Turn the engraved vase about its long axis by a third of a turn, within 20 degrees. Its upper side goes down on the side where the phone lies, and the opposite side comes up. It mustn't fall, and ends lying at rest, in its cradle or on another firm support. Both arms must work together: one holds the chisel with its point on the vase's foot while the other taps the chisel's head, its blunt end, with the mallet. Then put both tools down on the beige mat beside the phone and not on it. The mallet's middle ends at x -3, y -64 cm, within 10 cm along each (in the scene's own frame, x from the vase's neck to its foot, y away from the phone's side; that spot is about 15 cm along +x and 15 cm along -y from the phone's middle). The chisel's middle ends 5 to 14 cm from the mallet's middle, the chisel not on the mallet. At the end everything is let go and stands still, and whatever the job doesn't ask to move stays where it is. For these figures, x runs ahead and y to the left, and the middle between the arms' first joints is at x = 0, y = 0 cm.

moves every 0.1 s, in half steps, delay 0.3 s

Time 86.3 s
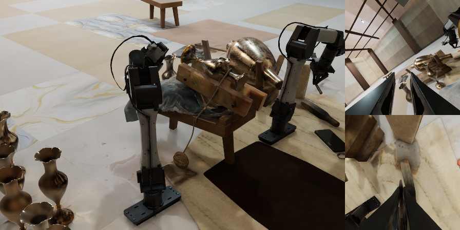C528 R674676657486597520599513509009 L491612607559466573574558466032

R566554491481508495492
R563558489481508495492
R561560488480508497492
R557564487480508497492
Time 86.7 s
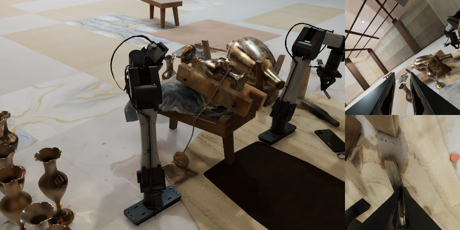C528 R685685657491599513600508506009 L491612607559466573574558466032

R551566487481508495492
R531548484486508499492
R523544485487508500492
R518542484489506501492
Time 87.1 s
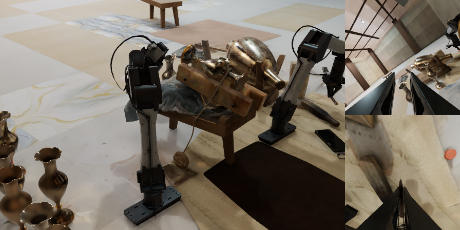C528 R695695657496600506600504503009 L491612607559466573574558466032

R514546486489506501492
R507548485489506504492
R498544483491506505492
R492540481491506508492
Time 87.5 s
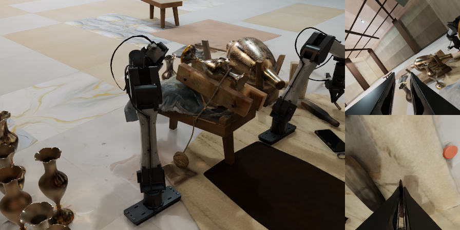C528 R700701657500600504600500501009 L491612607559466573574558466032

R486540479490504510492
R485536477490504510492
R482536478491504511492
R479536478490504512492
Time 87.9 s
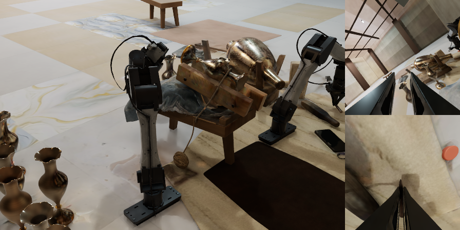C528 R702704658502600504600498501009 L491612607559466573574558466032

R479538478490504512492
R479536478490504512492
R478532477490504512492
R479524478490504512492
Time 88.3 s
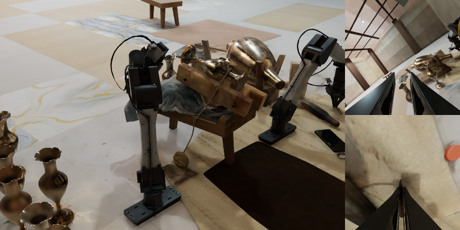C528 R703707658503600504600497500009 L491612607559466573574558466032

R478522477490504512522
R478522477490504512522
R478522477490504512517
R479520478490504512500
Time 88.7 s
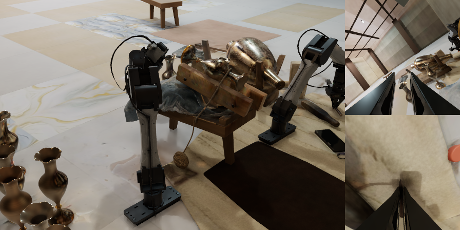C528 R703708658503600504600497500013 L491612607559466573574558466032

R481514482492502509500
R484506487495502506500
R488502493
R488502493
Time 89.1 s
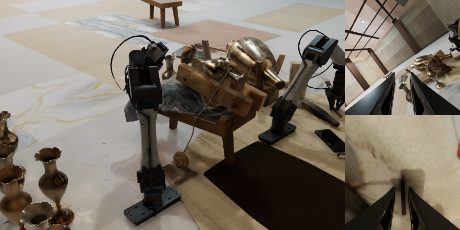C528 R701711656499600501600501499029 L491612607559466573574558466032

R489502494
R489502494
R489502494
R489502494
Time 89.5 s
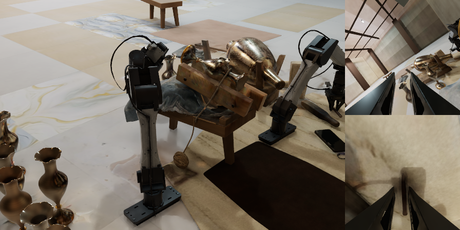C528 R701711656499600501600501498029 L491612607559466573574558466032

R491502495
R497502497
R497502497
hold
hold
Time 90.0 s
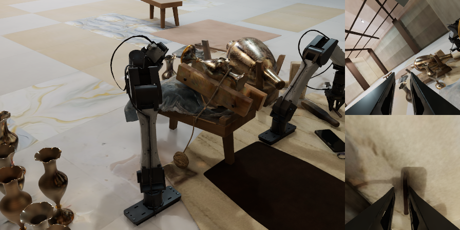C528 R700711655498600500600502498030 L491612607559466573574558466032

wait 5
R500456500
R500410500
R503368503
R520334516508500491500
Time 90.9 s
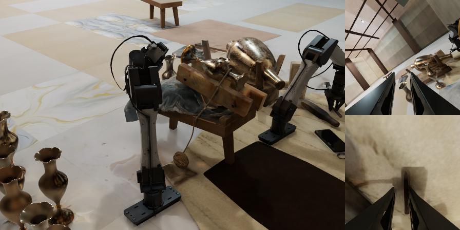C528 R700710655497600499600503498030 L491612607559466573574558466032

R525362517511500486500
R516404513510500488500
R511440509509500489500
R517456514510500488500
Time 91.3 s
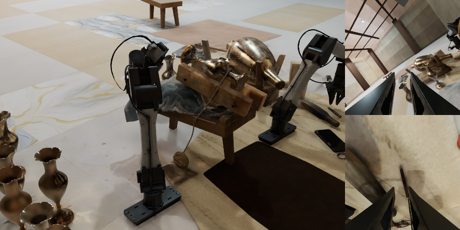C528 R699696654492600495600507498030 L491612607559466573574558466032

R528458520514500483500
R532458523513500480500
R531460522513500480500
R528464520513500484500
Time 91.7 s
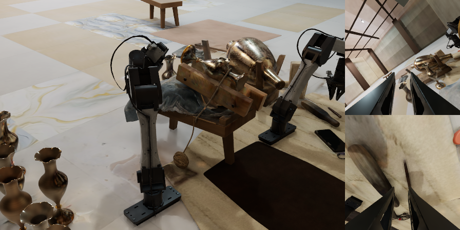C528 R696694652489599493599511498030 L491612607559466573574558466032

R517478514509500489500
R511494509505500494500
R503506503
R497508500
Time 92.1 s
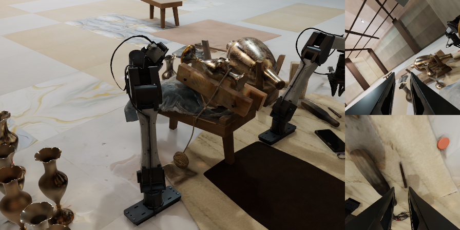C528 R700688655497600499600503498030 L491612607559466573574558466032

R494508498
R493508497
R494506498
R496502499
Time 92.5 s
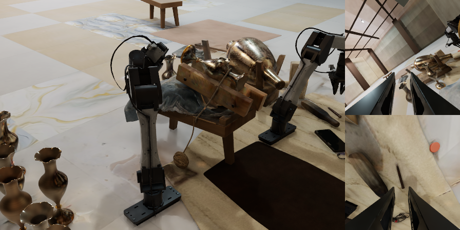C528 R701688656499600500600501498030 L491612607559466573574558466032

hold
hold
hold
hold
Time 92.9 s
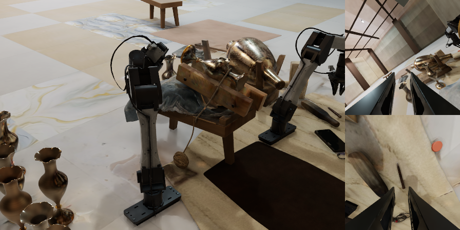C528 R700688655498600499600502498030 L491612607559466573574558466032

hold
hold
hold
hold
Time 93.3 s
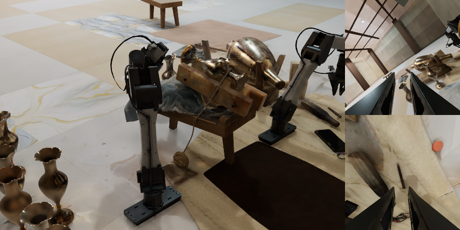C528 R700689655498600499600502498030 L491612607559466573574558466032

hold
hold
hold
hold
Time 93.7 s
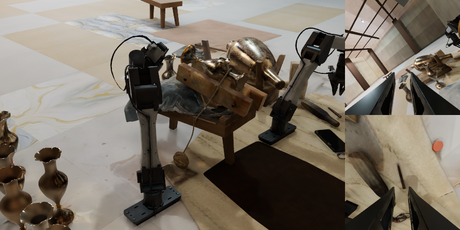C528 R700689655498600499600502498030 L491612607559466573574558466032

hold
hold
hold
hold
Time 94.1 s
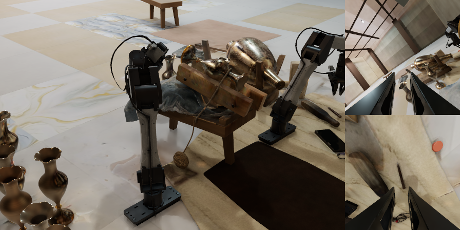C528 R700688655498600499600502498030 L491612607559466573574558466032

done
